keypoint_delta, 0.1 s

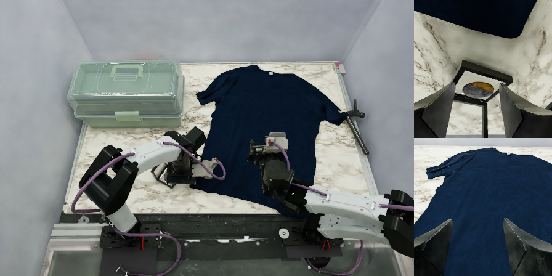R 173 781 419, -3 8 100, 100 0 3, 64. L -132 937 362, -1 100 -1, -4 -1 -100, 52. Camera 961, -1 87 49, 100 1 0

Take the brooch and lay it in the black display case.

R500500500496500500505500500 L500494500500500495501500504
